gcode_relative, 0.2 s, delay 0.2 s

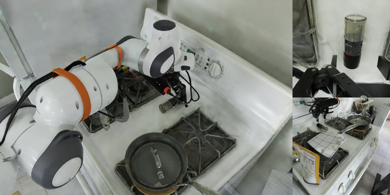R 799 123 96, 19 -3 -98, 8 100 -1, 70. Camera 288 -301 791, 44 51 -74, 76 -65 0

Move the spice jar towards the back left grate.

G91 G1 X2.3 Y-0.3 Z-13.3 A0.0 B0.0 C0.0 S69.3
